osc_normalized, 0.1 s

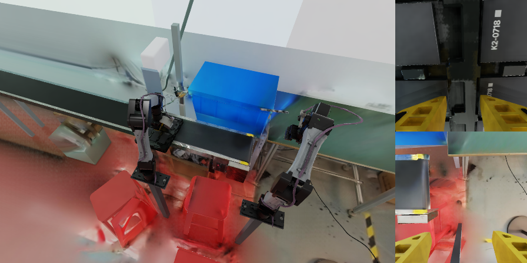R 272 -353 307, 45 1 -90, 1 -100 -1, 58. L 321 398 50, -1 1 -100, -100 4 1, 33. Camera -375 -95 1023, 59 20 -78, 32 -95 0

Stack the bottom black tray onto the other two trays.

[0.000, 0.000, 0.000, 0.000, 0.000, 0.000, -0.23, -0.002, 0.000, 0.049, 0.000, 0.000, 0.000, 0.17]
